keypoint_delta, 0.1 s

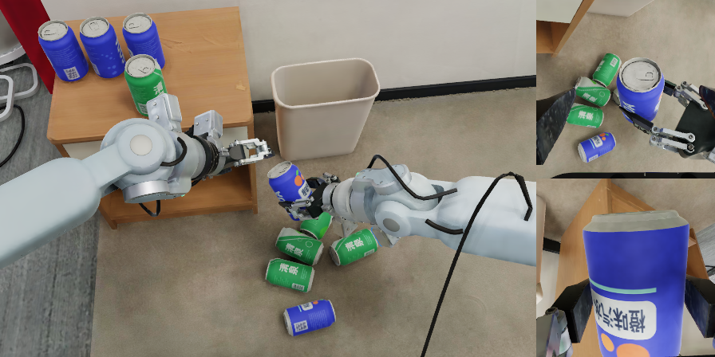R 50 858 470, -55 70 45, -66 -4 -75, 65. L -30 740 473, 47 76 45, 85 -53 1, 95. Camera 1193, 0 86 51, 100 0 0

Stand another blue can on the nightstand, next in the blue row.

R490489505466491472523497532 L503508495507494498502503499
